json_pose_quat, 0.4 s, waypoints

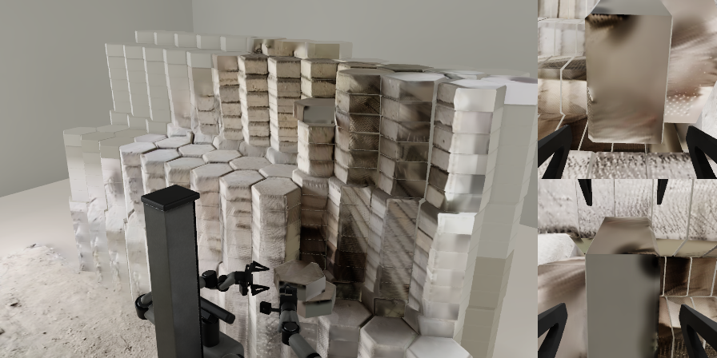R 439 -3 627, 75 66 -4, 4 1 100, 88. L 489 149 621, 60 -80 1, -1 -2 -100, 90. Base. Camera -890 -1052 1740, 71 61 -34, 65 -76 0
{"right": {"position": [0.439, -0.003, 0.627], "rotation": [0.280, 0.301, 0.654, 0.635], "gripper": 0.088}, "left": {"position": [0.489, 0.149, 0.621], "rotation": [0.219, -0.226, 0.666, -0.676], "gripper": 0.090}, "base": [0.000, 0.000, 0.000]}

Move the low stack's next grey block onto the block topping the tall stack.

{"right": {"position": [0.441, 0.012, 0.627], "rotation": [0.276, 0.281, 0.655, 0.645], "gripper": 0.090}, "left": {"position": [0.497, 0.150, 0.621], "rotation": [0.219, -0.219, 0.668, -0.676]}}
